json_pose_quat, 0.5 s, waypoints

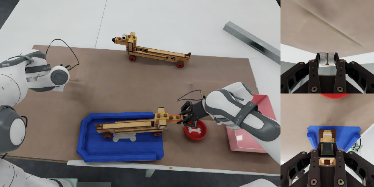R 359 -192 136, -7 59 -80, -99 -12 0, 32. L 631 508 109, 59 43 -69, -64 76 -8, 39. Camera 0 -1 975, 51 1 -86, 6 -100 2
{"right": {"position": [0.359, -0.192, 0.136], "rotation": [0.210, -0.712, 0.628, 0.236], "gripper": 0.032}, "left": {"position": [0.631, 0.508, 0.109], "rotation": [0.381, -0.330, 0.857, 0.101], "gripper": 0.039}}

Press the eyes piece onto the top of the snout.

{"right": {"position": [0.361, -0.191, 0.137], "rotation": [0.208, -0.712, 0.627, 0.237], "gripper": 0.000}, "left": {"position": [0.557, 0.312, 0.152], "rotation": [0.192, -0.497, 0.845, 0.041], "gripper": 0.000}}
